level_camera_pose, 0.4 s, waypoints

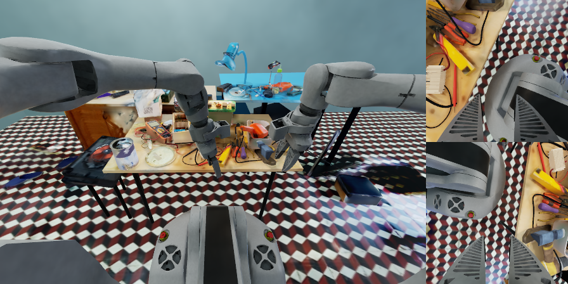R 267 448 491, -3 98 17, -16 -17 97, 52. L 10 512 518, 20 97 9, 41 0 -91, 69. Base. Camera 596, 0 58 81, 100 -1 0
R567612373497598517484483597052 L502628380520597509541500409069 B500500500

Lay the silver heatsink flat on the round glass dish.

R567612373497598517484483597053 B520504500
